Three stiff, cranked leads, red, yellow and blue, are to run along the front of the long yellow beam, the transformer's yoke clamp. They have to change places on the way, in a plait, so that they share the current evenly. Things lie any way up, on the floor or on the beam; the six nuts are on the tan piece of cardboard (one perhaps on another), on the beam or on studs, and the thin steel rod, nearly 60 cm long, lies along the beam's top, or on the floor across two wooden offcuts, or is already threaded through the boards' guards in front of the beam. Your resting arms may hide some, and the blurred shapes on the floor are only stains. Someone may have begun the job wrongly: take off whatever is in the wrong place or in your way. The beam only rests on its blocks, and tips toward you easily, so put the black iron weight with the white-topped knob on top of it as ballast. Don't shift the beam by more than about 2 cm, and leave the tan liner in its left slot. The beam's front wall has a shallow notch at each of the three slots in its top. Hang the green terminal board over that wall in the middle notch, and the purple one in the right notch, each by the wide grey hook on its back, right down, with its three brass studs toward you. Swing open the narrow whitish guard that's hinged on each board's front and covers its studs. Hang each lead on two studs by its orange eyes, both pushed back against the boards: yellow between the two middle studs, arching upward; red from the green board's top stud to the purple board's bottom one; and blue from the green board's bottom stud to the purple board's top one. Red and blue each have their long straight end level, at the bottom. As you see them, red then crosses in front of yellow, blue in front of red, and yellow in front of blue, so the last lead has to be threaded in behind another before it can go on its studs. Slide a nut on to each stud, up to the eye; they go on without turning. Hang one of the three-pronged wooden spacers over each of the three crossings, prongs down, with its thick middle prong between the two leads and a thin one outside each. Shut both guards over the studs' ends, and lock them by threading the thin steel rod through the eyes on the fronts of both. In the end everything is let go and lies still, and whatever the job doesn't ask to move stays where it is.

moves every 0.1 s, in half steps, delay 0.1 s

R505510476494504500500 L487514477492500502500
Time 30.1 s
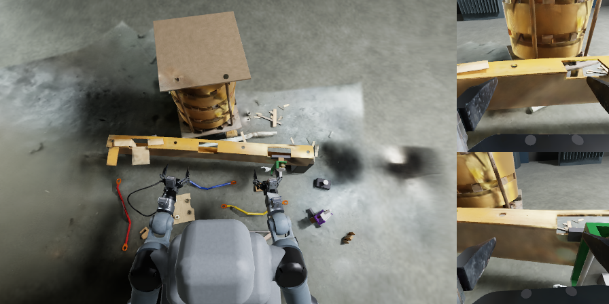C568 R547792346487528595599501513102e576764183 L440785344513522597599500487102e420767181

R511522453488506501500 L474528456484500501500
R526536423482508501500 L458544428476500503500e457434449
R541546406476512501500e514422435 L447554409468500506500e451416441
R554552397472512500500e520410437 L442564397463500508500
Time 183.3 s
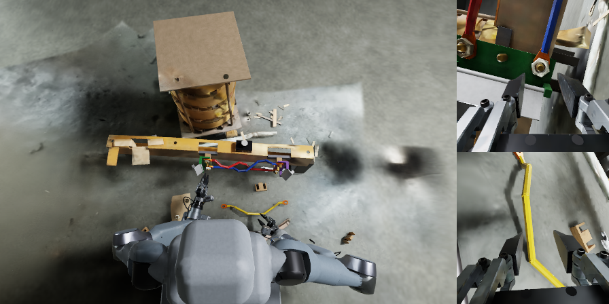C568 R548871291450562561522441578039e624742224 L472830344525493597526596501040e392773248

R498504498
R496500502
R496500500
R496500500
R496498500
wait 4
R483518519
R470536536
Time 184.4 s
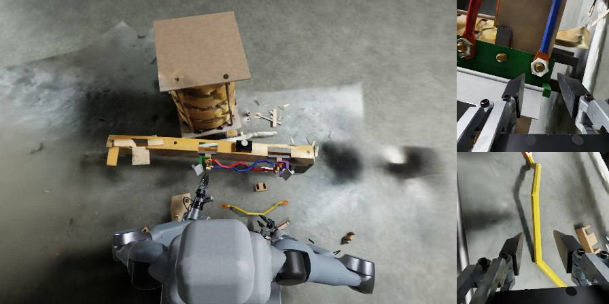C568 R547873290449562559519441579039e623744224 L472830343525493596526596500040e392773247

R476526533
R491518522
R493520516
R487522519
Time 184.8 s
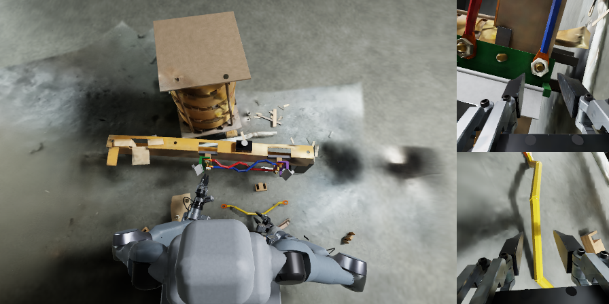C568 R542878295449562559519441578039e620750225 L472830343525493596526596500040e392773247

R489522519
R495512512498500500461
R500504504498500500461
R502500502500500500474
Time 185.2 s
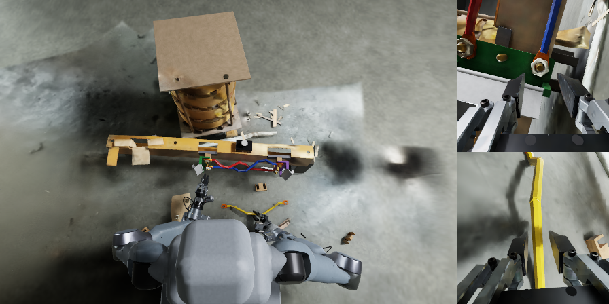C568 R540881298449563559519441579019e617754226 L472830343525493596526596500040e392773247

R502500502500500500490
R502500502500500500490
R504500502500500500490
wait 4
R500486500
R500470500
R498462498
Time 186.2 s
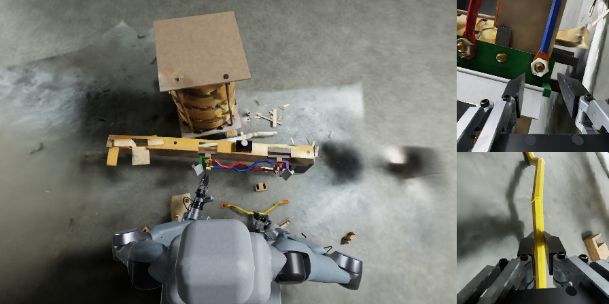C568 R541880298449563559519441579012e618753226 L472830343525493596526596500040e392773247

R494462496
R494476496
R496490498
hold
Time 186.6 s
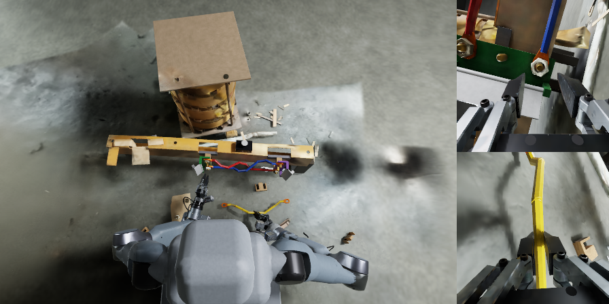C568 R540873298449562559519441579012e621748226 L472830343525493596526596500040e392773247

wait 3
R490484503490504505490 L495502482504508506500
R481468509481506511490 L488506463507518512500
R469440522473506516490 L495510440513528521500
R462426528465508520490 L510508428516536527500
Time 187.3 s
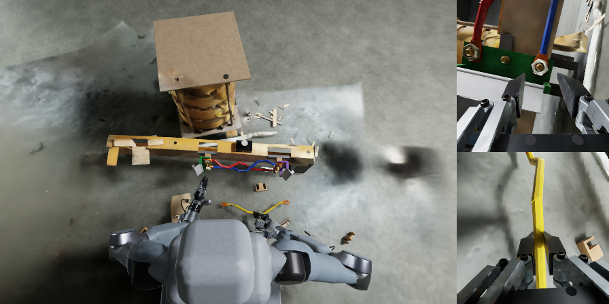C568 R539870298448567553525452584012e623745227 L471830338535490593521598503040e389770247

R456412538463510524490 L540504422516540529496
R452412535460510526490 L561498421518540529500e478478507
R454412537460510526490 L589488423518540529500e485484509
R458414538460510526490 L596484429516538529500
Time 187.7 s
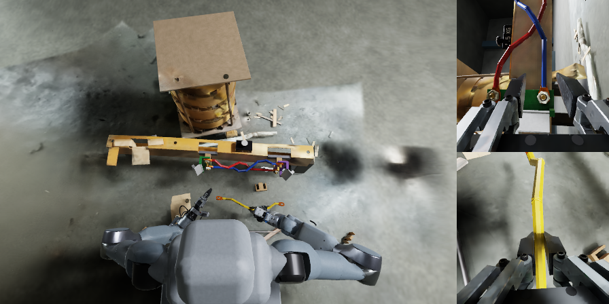C568 R530855302439571536538486592012e627738233 L481830321563489577502599513037e384765250

R460416538461510524490 L606474436518540527500
R462418538461512524490 L608470440519540525500
R460416538461512524490 L595470451515534521500e494486528
R462420536459510524490 L584472461515530519500e497490518
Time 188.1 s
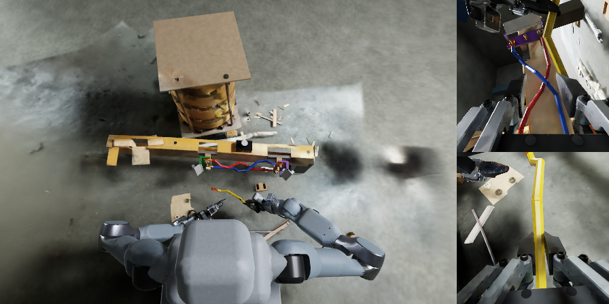C568 R522838307429568518545524586012e628737237 L503826307584496554487595527037e382761256

R464426536465510522490e487528517 L559478477511520515500
R472438534473510516490e487526517 L541480486507514510500
R477454525479506513490 L523488491504508504500
R481464519483504511490 L506494500
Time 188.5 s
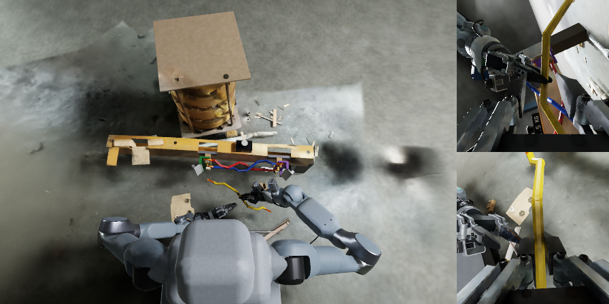C568 R516825311421561508545549574012e626740241 L514823301591501542482592536037e381760259

R491482514492504506490 Le499502488
R498494508e502496508 Le499504488
Re502494508 L498502502
hold
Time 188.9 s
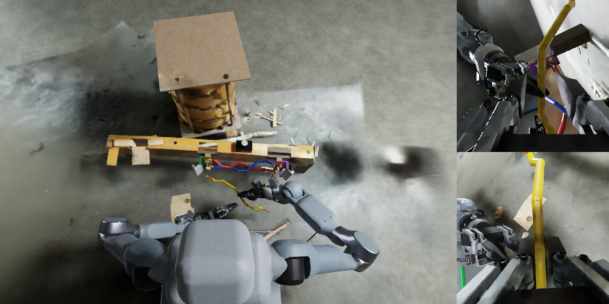C568 R513821313419558505545557569012e626742243 L515822301591501541483592536037e381760259

hold
hold
hold
hold
